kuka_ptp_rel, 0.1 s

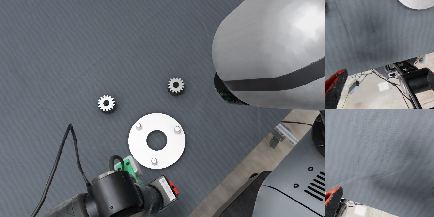R joints 8 121 -21 -39 -89 84, 184 -222 83, 4 14 -99, 26 -96 -13, 90. L joints -13 130 -20 25 87 -94, 150 185 108, -13 -18 -98, -22 -95 21, 91. Camera 122 193 805, 22 -22 -95, -70 -71 0

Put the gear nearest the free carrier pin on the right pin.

R: PTP_REL {A1 0.32, A2 0.84, A3 -0.44, A4 0.07, A5 -0.09, A6 -1.03}
R: GRIP(65.7)
L: PTP_REL {A1 0.07, A2 -0.70, A3 -0.23, A4 0.23, A5 -0.51, A6 2.95}
L: GRIP(66.4)
